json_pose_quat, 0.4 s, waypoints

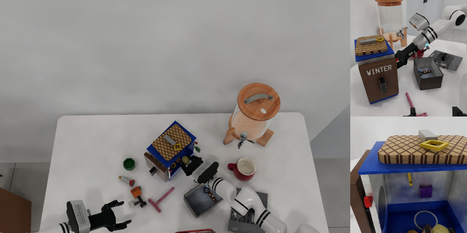R 453 -16 85, 66 50 -57, 61 -79 1, 30. L 241 222 203, 30 -78 -56, -93 -36 0, 62. Camera 55 46 1328, 44 -2 -90, -7 -100 -1
{"right": {"position": [0.453, -0.016, 0.085], "rotation": [0.146, -0.836, -0.289, -0.443], "gripper": 0.030}, "left": {"position": [0.241, 0.222, 0.203], "rotation": [0.266, 0.727, -0.500, 0.388], "gripper": 0.062}}

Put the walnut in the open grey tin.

{"right": {"position": [0.367, -0.051, 0.106], "rotation": [0.194, -0.883, -0.317, -0.286], "gripper": 0.000}}
